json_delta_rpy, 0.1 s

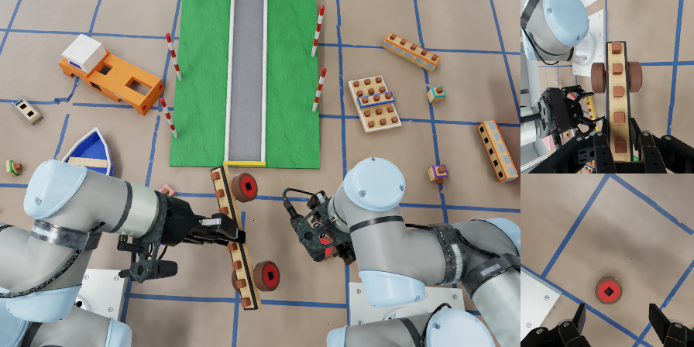R 199 -181 100, 0 5 -100, 84 54 3, 79. L 157 3 221, 0 -71 -71, 0 71 -71, 32. Camera -4 -44 900, 39 1 -92, 5 -100 1

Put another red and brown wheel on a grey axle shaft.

{"right": {"position": {"x": -0.3, "y": -0.8, "z": -2.2}, "rotation": {"roll": -0.3, "pitch": -0.1, "yaw": 0.1}, "grip": 0.91}, "left": {"grip": 0.00}}
